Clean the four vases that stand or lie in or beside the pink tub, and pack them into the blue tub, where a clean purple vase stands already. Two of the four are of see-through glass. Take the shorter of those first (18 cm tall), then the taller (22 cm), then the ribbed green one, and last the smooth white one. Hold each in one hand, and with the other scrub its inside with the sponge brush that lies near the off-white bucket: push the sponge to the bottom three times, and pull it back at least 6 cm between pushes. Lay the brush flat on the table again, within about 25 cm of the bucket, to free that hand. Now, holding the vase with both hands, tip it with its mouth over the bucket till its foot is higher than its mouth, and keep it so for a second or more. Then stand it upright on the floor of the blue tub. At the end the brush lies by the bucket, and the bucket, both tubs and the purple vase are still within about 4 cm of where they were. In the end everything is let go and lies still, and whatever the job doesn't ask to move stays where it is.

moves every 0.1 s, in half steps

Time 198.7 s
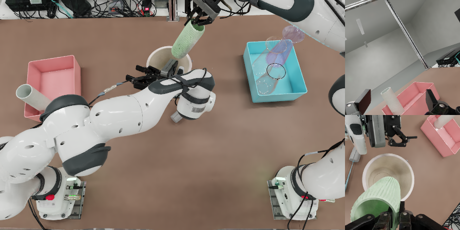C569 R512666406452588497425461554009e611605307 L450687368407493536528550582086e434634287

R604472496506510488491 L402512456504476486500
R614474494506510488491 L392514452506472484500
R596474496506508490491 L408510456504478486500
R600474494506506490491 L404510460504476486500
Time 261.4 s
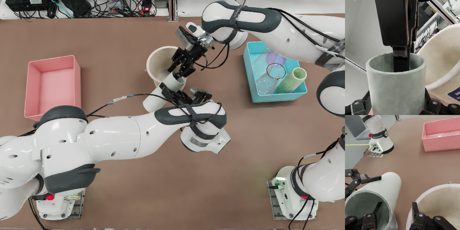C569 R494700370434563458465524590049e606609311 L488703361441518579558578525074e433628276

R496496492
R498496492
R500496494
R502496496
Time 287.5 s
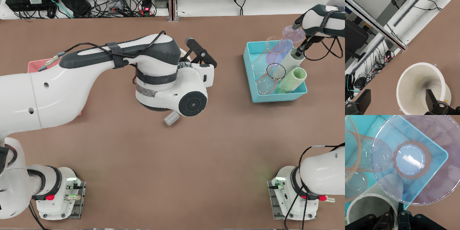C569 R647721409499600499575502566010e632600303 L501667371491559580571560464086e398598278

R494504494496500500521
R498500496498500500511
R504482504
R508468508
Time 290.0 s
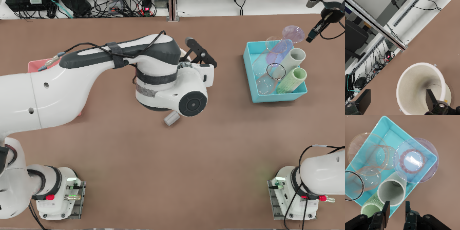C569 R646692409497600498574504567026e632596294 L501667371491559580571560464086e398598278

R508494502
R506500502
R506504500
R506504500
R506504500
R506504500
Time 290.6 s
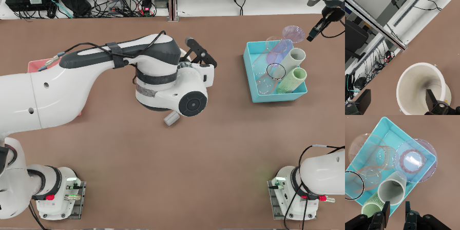C569 R646691409497600498574504567026e632596294 L501667371491559580571560464086e398598278

R508504500
R506504500
R504504502
R502504502
R502504502
R502504502
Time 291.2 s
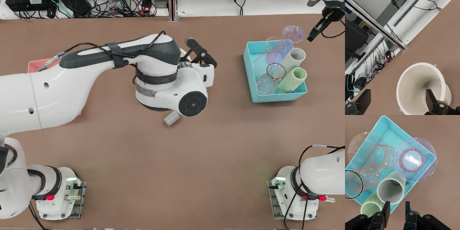C569 R647691409498600498574503567026e632596294 L501667371491559580571560464086e398598278

R502504502
R502504502
R502504502
hold
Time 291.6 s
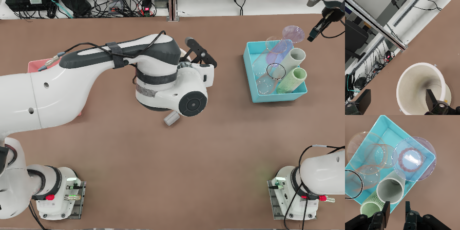C569 R647691409499600498575503567026e632596294 L501667371491559580571560464086e398598278

hold
hold
hold
hold
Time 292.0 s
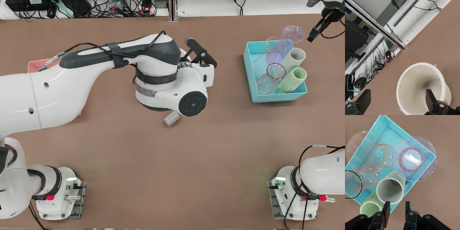C569 R647691409499600497575503566026e632596294 L501667371491559580571560464086e398598278

hold
hold
hold
hold
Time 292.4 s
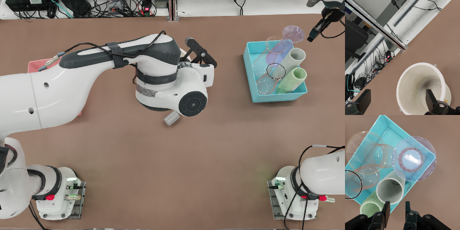C569 R647691409499600497575503566026e632596294 L501667371491559580571560464086e398598278

done
